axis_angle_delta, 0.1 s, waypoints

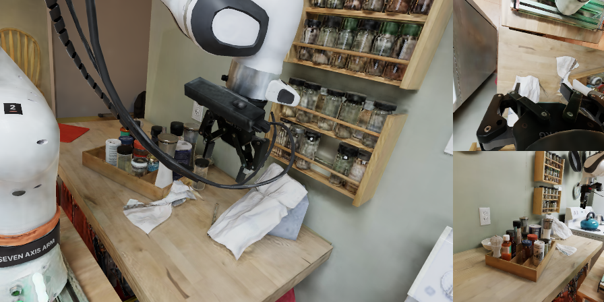R 316 -159 265, -2 13 -99, -12 98 13, 89. Camera -74 -515 520, 69 62 -37, 71 -68 18

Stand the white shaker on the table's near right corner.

position: 1.4 2.6 3.3
